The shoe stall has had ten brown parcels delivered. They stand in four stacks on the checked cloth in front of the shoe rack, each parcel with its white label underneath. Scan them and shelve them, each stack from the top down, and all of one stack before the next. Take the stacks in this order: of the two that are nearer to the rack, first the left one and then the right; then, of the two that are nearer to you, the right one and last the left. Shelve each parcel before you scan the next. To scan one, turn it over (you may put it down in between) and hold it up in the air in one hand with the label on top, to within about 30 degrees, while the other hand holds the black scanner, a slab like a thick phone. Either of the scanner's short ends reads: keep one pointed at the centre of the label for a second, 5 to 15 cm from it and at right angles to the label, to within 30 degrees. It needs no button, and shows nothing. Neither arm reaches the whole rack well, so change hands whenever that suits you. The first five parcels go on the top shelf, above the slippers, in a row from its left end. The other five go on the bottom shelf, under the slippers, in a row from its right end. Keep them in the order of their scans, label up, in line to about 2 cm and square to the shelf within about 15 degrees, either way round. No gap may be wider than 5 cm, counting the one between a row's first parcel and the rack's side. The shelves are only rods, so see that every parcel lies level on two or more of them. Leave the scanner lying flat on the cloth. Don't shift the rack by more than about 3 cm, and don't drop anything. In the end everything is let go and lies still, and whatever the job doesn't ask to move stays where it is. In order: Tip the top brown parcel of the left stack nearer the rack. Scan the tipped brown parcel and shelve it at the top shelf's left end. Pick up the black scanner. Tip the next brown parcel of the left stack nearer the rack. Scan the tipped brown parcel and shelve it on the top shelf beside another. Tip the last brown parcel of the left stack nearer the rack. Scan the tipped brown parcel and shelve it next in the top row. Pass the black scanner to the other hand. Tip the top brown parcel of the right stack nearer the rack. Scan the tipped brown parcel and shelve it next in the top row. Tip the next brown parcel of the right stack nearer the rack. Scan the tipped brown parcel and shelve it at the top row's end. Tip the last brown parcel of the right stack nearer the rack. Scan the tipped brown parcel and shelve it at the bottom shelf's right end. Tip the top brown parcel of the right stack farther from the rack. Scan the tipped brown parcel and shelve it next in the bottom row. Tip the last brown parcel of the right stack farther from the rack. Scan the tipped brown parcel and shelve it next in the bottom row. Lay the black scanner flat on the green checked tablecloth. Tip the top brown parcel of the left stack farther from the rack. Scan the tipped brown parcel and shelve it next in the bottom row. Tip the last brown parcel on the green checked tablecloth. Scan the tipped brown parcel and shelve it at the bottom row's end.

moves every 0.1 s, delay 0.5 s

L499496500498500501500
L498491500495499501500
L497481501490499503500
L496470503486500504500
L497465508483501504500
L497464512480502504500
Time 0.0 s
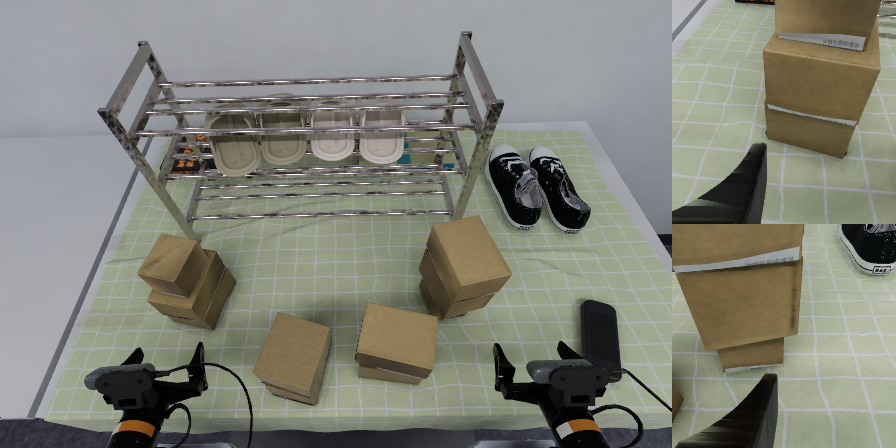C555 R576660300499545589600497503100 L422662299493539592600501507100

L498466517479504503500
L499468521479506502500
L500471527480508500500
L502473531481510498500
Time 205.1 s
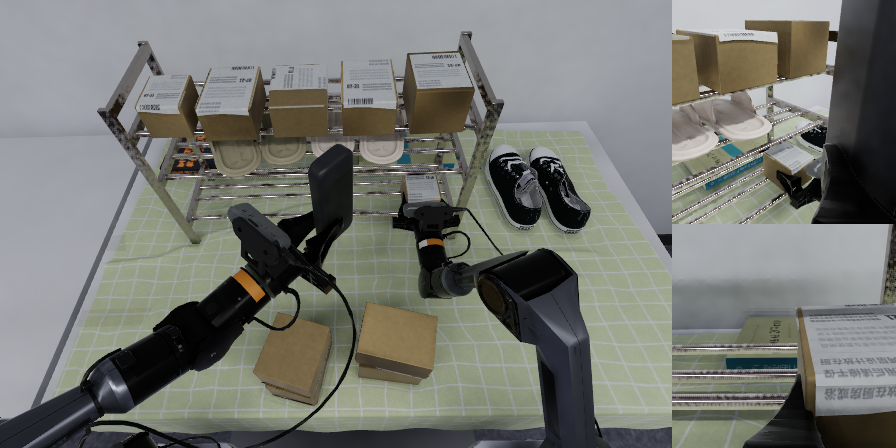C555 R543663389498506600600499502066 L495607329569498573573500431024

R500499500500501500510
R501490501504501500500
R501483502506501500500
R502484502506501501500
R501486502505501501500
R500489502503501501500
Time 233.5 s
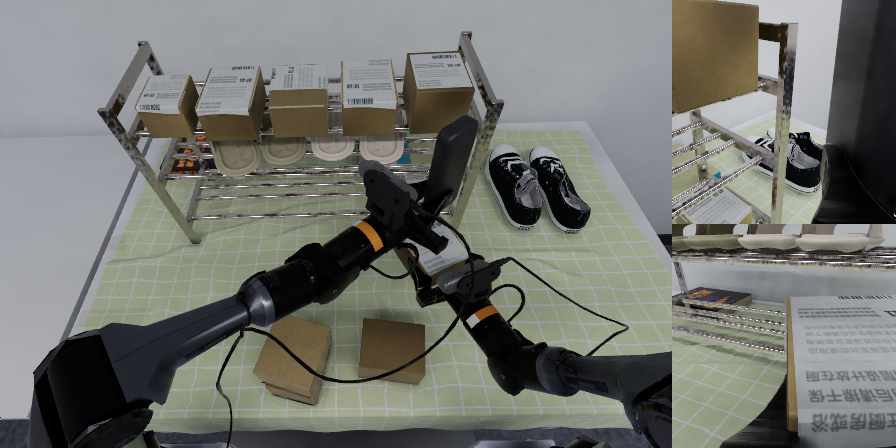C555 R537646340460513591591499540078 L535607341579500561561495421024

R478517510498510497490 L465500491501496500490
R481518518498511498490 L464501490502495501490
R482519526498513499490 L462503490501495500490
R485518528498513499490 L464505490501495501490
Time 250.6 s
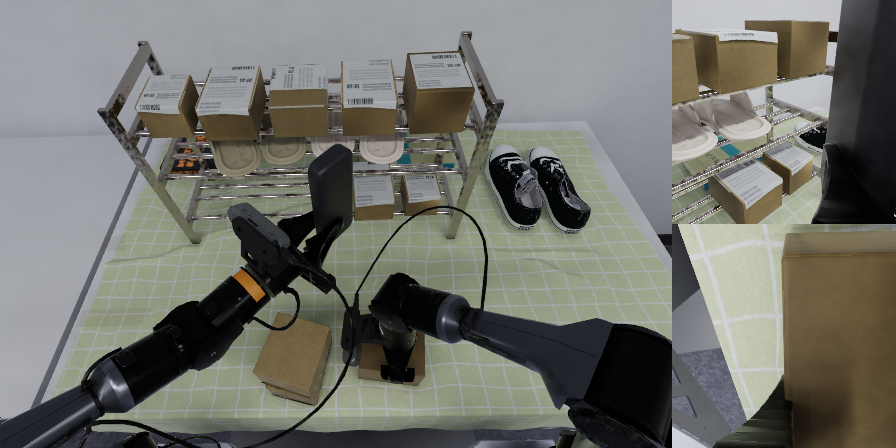C555 R522678301516599496512502599081 L495607329569498573573500431024

R499489500501500504500
R498478501502500509500
R498469501502501513500
R498470505505503516500
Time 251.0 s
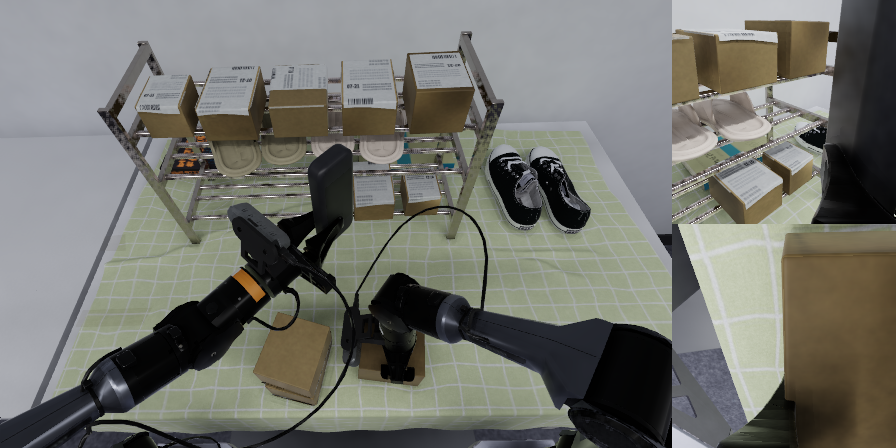C555 R522678301516599496512502599079 L495607329569498573573500431024

R498475509508506517500
R497483514510509517500
R495486519512511518500
R495487522513512518500
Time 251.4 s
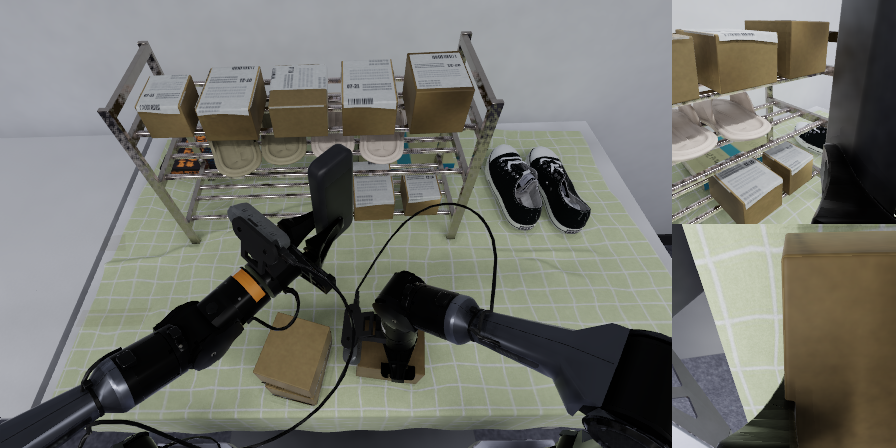C555 R521673302509600499512500599079 L495607329569498573573500431024

R495486523514513518500
R495483523514514518500
R496481523514514519500
R498479523514514519500
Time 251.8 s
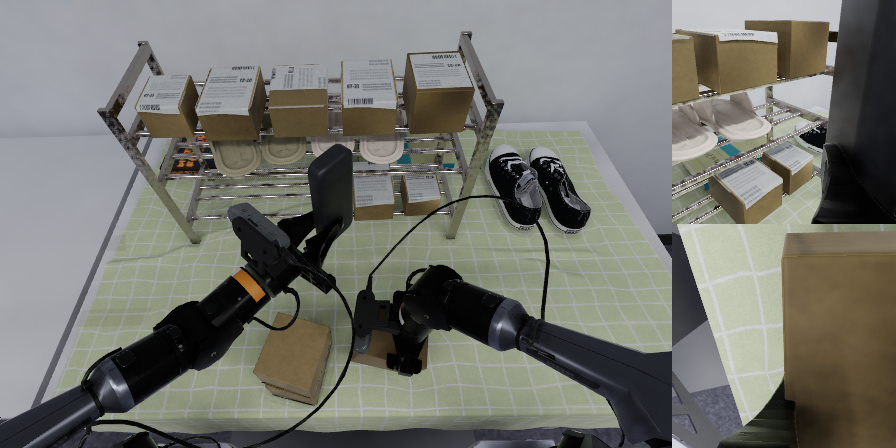C555 R521666305492599509520493598079 L495607329569498573573500431024

R499477523515513519500
R500475522515513519500
R500474522515512520500
R499481525514512520500
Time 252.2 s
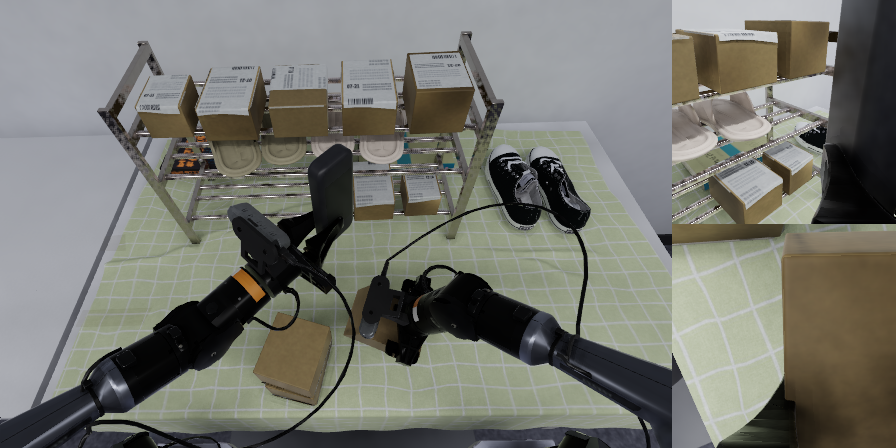C555 R520662312477594525535484592079 L495607329569498573573500431024

R498489529514513519500
R496503533512514519500
R495514535510514519500
R496513527508509514500
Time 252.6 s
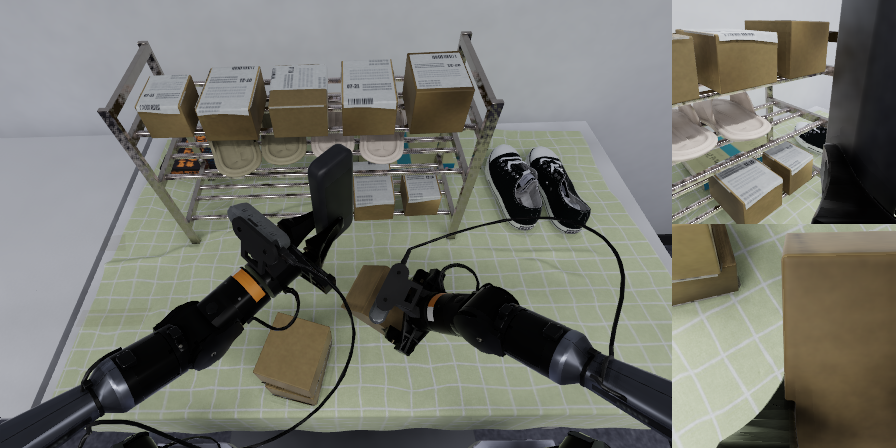C555 R521657318465584542551480584079 L495607329569498573573500431024

R500514525508509514500
R503516526509511516500
R507518524510512519500
R510517521510512519500
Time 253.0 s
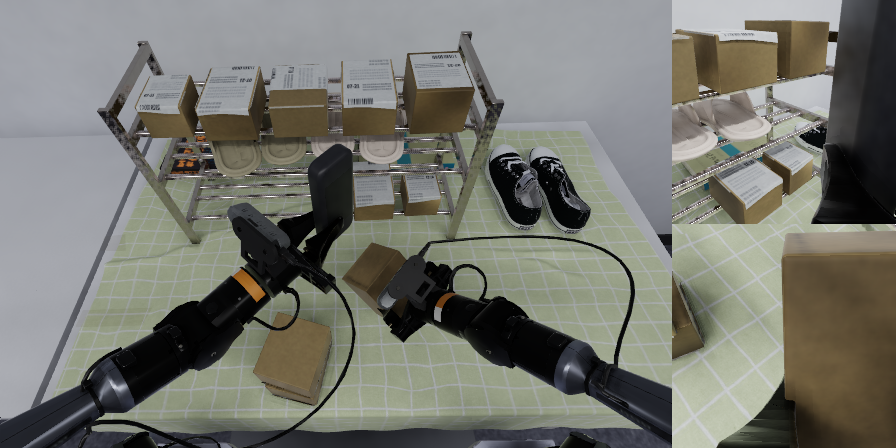C555 R520659326458571556566482573079 L495607329569498573573500431024

R512513516510511519500
R514510512510510518500
R512510507509508515500
R509510505507505511500
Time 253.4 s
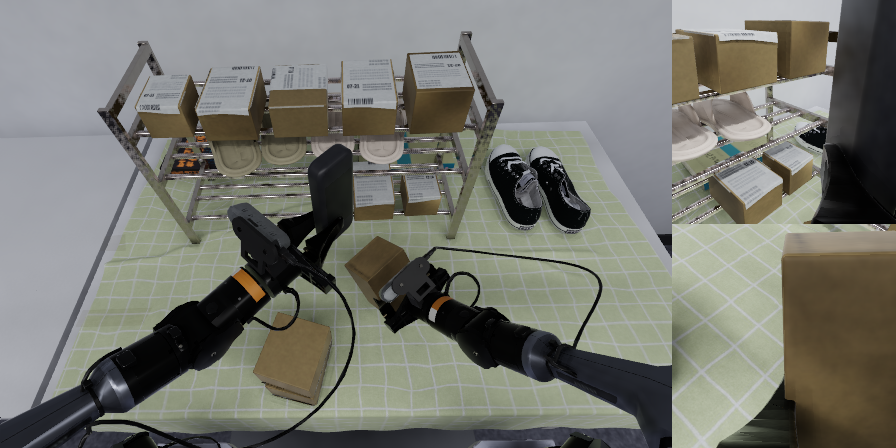C555 R521668333455562565576487564079 L495607329569498573573500431024

R504504504506503507500
R505506501503502503500
R505509497500501500500
R506511496
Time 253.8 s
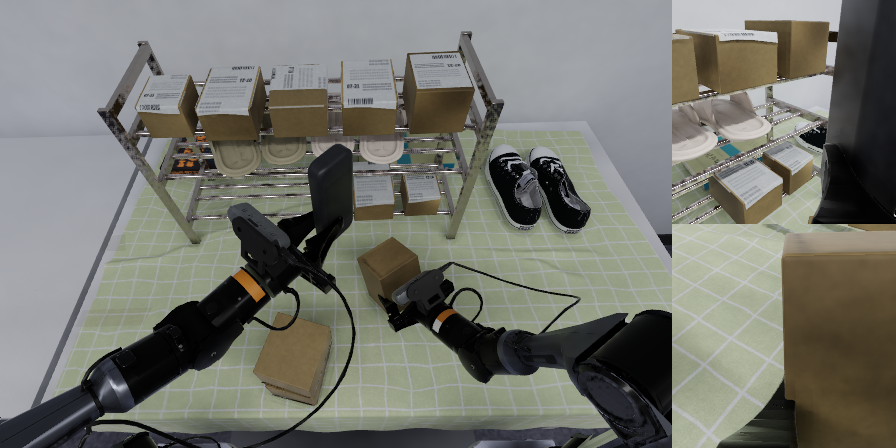C555 R526675336454550574584497554079 L495607329569498573573500431024

R507513494498501498500
R508514493496501497500
R509515491495501496500
R510517490494501496500
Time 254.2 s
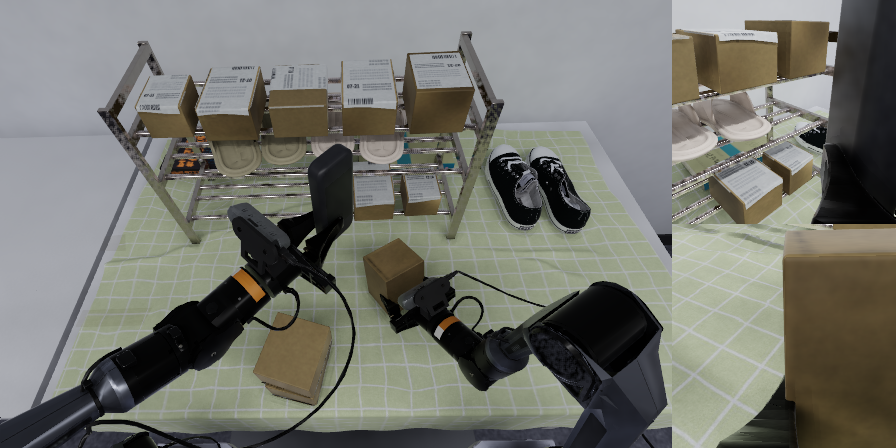C555 R526677337453543577585499553079 L495607329569498573573500431024

R510518489494501496500
R510517489494501496500
R510516490494501496500
R508514491495501496500
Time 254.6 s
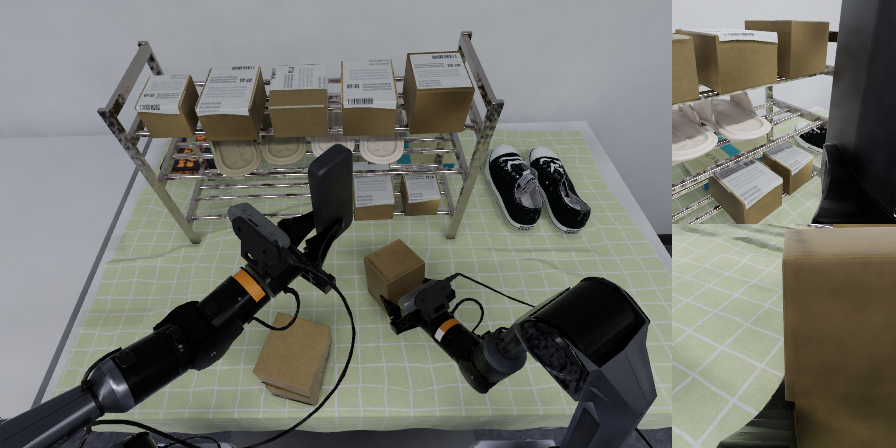C555 R526677336452542577585499553079 L495607329569498573573500431024

R508513493495501496500
R507512494496501497500
R507512494496501497500
R507511494496501497500
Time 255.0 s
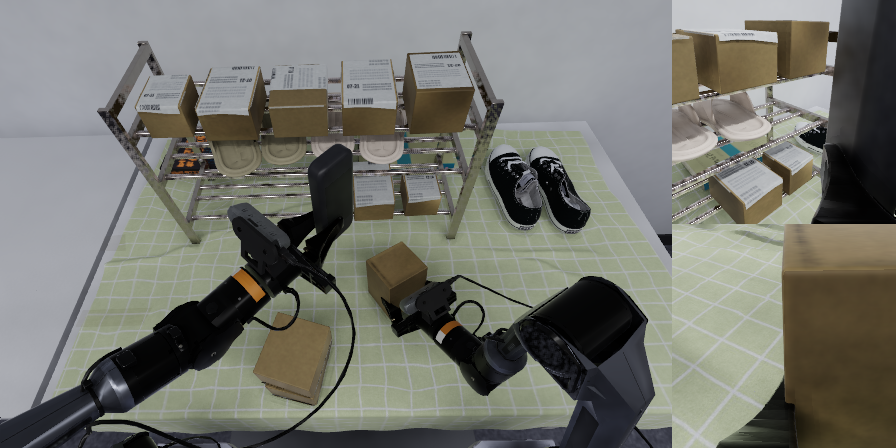C555 R527678335453544577585499553080 L495607329569498573573500431024

R506509495497501497500
R505507497497501498500
R503505498
R502503499
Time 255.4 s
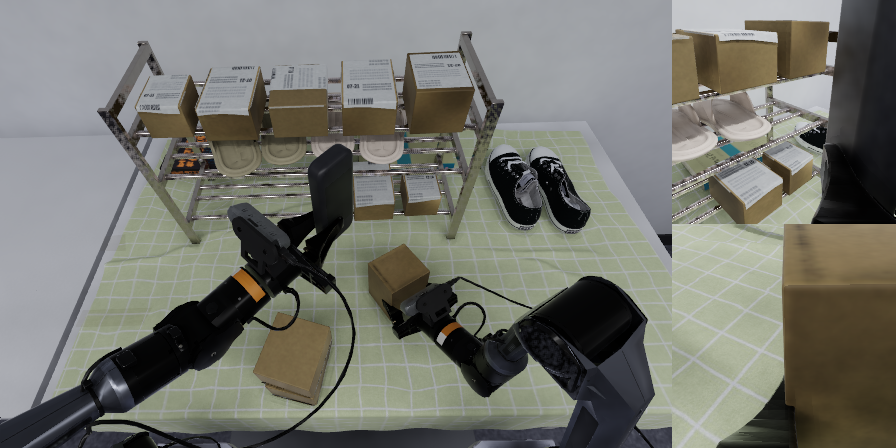C555 R528679334453545576585499553080 L495607329569498573573500431024

R502502500
R502502500
R502502500
R502502500
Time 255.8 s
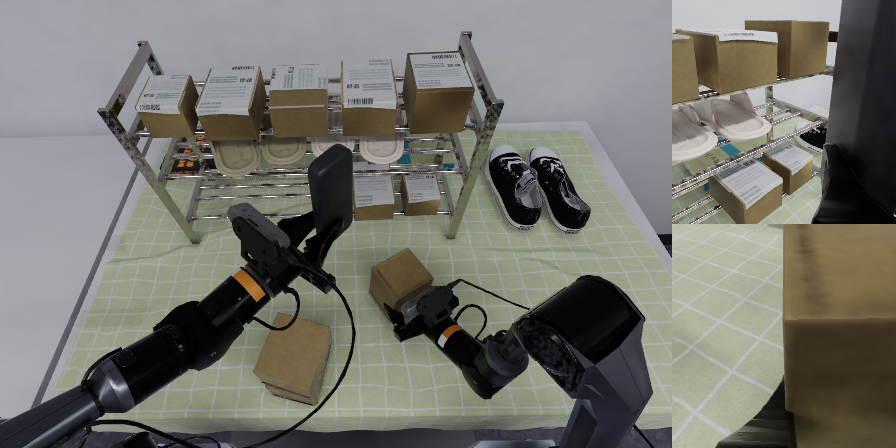C555 R528681333454547575585499552080 L495607329569498573573500431024

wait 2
R501501500500500500514
R501500500500500500514
R500498501501500500507
R495490505504499503500
R493488505505499503500
R493488505505499503500
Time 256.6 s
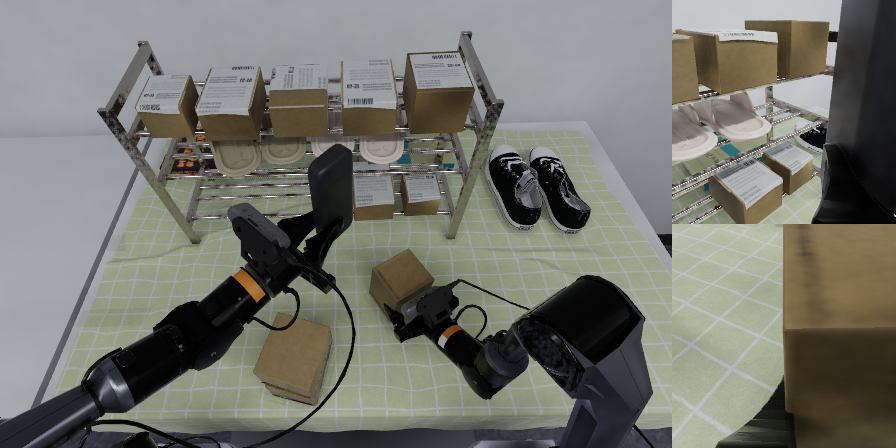C555 R529682333455549574585499552086 L495607329569498573573500431024

R494489505503499502500
R495491504500499500500
R496490502495499497500
R497491500490499494500
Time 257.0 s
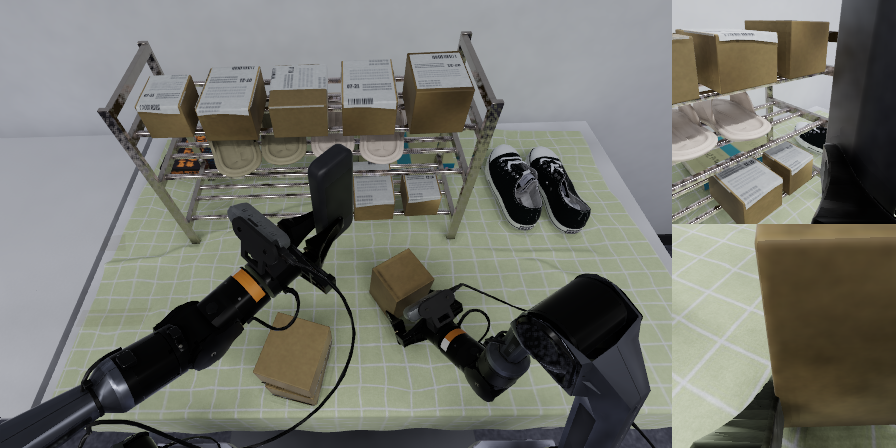C555 R531685332457553573586499551093 L495607329569498573573500431024

R498491499487499492500
R498491498485499491500
R498492497483499490500
R499494497482499489500
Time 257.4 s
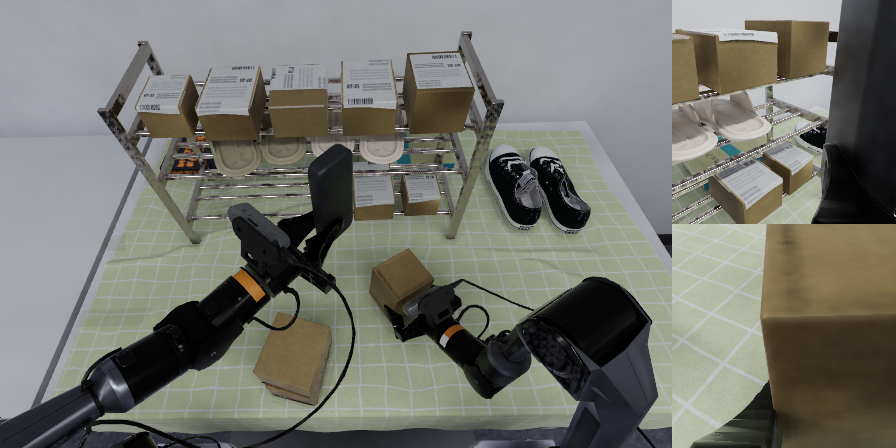C555 R530681334456551574586499551093 L495607329569498573573500431024

R500499496480500488500
R501502496480500487500
R501503494479499487500
R502503493478499487500
